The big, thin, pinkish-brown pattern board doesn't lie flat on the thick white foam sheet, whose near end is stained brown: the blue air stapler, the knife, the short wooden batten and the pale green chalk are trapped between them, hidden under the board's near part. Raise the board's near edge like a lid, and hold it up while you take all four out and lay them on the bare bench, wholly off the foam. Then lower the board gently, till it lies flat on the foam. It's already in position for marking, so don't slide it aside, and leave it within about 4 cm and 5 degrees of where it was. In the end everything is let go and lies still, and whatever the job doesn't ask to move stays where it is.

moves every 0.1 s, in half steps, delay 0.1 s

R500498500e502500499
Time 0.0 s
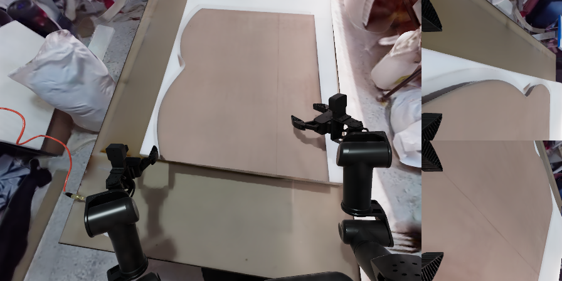C568 R585698363461558572588500547105e610686243 L421696325503556583600500497106e441682202

R501494498503498497500e512500495
R501488496508496494500e523498490
R498482491510494492500e536496483
R495480486511494491500e545492479
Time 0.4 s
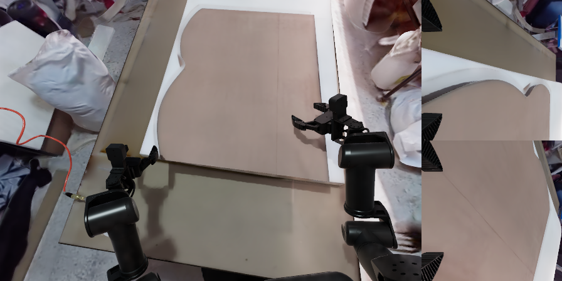C568 R584696362461556573587497549105e613685241 L421696325503556583600500497106e441682202

R491474481513492489500e552488477
R479474471514488487500e559484473
R467476460514486487500e564478470
R456480449511484489500e569472469
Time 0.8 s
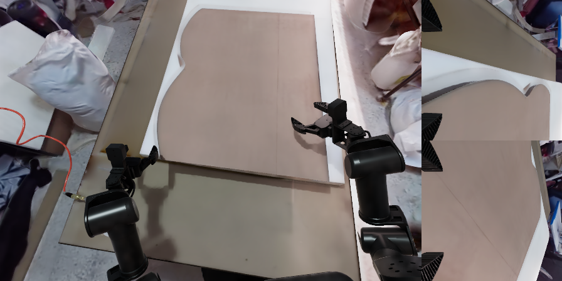C568 R581691358460551576583486553105e624682237 L421696325503556583600500497106e441682202

R445488435508482492500e569466469
R436494423506480493500e568460471
R430504408502478492500e567454473
R425512395498478493500e564448478
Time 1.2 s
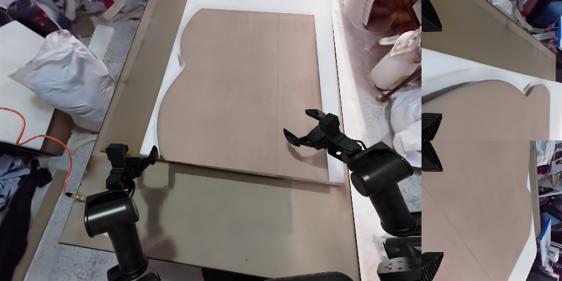C568 R569688344453549573575479562105e638675230 L421696325503556583600500497106e441682202

R427522381493480496500e559444481
R432528370488480497500e554442484
R440534363482480497500e549442488
R448536362480482497500e541442494
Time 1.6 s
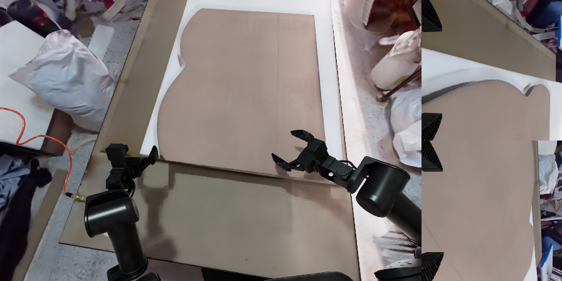C568 R554691320444554563565482574105e650664227 L421696325503556583600500497106e441682202

R460536365481486495500e536444497
R470536367479488494500e529448500
R480530376477490494500e524452502
R488526391479492494500e519458505
